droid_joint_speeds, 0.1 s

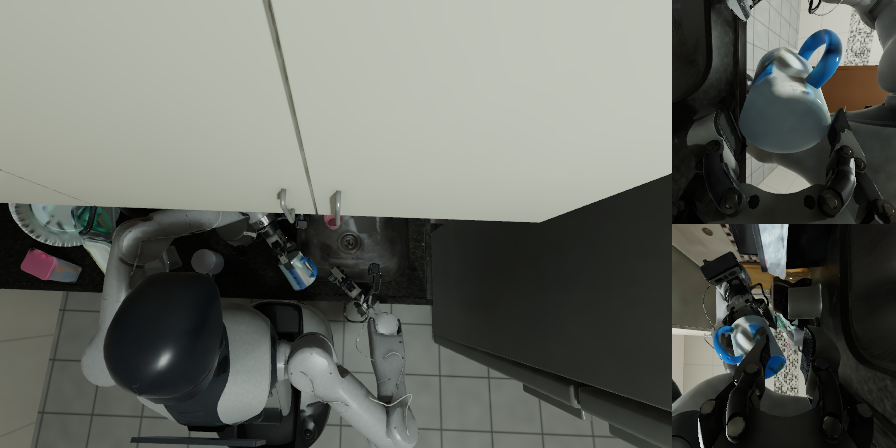R joints 25 42 -58 -117 56 -33 45, 251 -287 266, 70 71 3, 0 4 -100, 33. L joints 155 95 -140 -65 -94 -39 -73, 267 -151 346, -73 -53 -43, -47 -7 88, 88. Camera 158 -301 1424, 22 1 -98, 4 -100 0

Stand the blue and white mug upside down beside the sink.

[0.31, -0.39, -0.05, 0.12, -0.31, 0.37, -0.50, 0.72, -0.13, 0.05, 0.08, -0.02, 0.32, -0.26, 0.02, 0.61]
